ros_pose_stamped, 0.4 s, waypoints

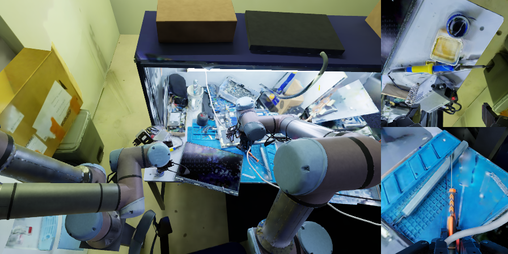R 414 -245 21, -24 -25 -94, -72 69 0, 15. L 351 214 122, 53 23 -82, -40 92 0, 87. Camera -85 32 992, 54 3 -84, 8 -100 2
right_pose: {position: {x: 0.4137, y: -0.2451, z: 0.0205}, orientation: {x: 0.384, y: -0.906, z: 0.069, w: 0.161}}
right_gripper: {position: 0.0150}
left_pose: {position: {x: 0.3506, y: 0.2135, z: 0.1217}, orientation: {x: -0.197, y: 0.933, z: 0.061, w: 0.295}}
left_gripper: {position: 0.0871}

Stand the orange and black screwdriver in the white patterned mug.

right_pose: {position: {x: 0.4016, y: -0.2358, z: 0.0626}, orientation: {x: 0.380, y: -0.912, z: 0.075, w: 0.131}}
right_gripper: {position: 0.0000}
left_pose: {position: {x: 0.3505, y: 0.2136, z: 0.1217}, orientation: {x: -0.197, y: 0.933, z: 0.061, w: 0.294}}
left_gripper: {position: 0.0874}
